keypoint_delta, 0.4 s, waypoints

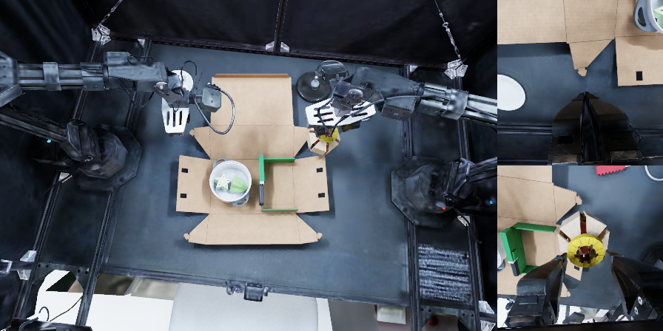R 209 724 308, 2 100 0, 99 -2 17, 50. L -169 778 357, 4 100 0, 2 0 -100, 0. Camera 897, 1 96 29, 100 -1 0

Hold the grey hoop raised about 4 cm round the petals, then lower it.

R461500469540499502456501502 L489550500492500500492500500
